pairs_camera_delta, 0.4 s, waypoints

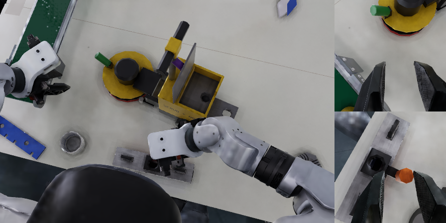R -15 81 675, -63 24 74, -19 -97 15, 30. L -226 -67 679, 48 -7 88, 56 79 -24, 32. Camera 761, 0 -28 -96

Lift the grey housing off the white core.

R: position x=+24 y=-10 z=-1 rotation rx=-7.8 ry=+3.4 rz=+23.9 grip=-1 | L: position x=+0 y=+0 z=+0 rotation rx=+0.0 ry=-0.1 rz=+0.0 grip=-1
